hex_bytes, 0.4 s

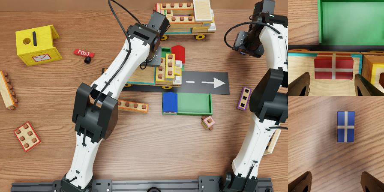R 398 832 491, 11 97 20, 93 -2 -38, 58. L 11 794 423, 0 97 24, 100 1 -5, 54. Camera 908, 1 94 34, 100 -1 0

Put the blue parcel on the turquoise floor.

86987E8E37F180781D6367EB7F380B7F77EF8126F3
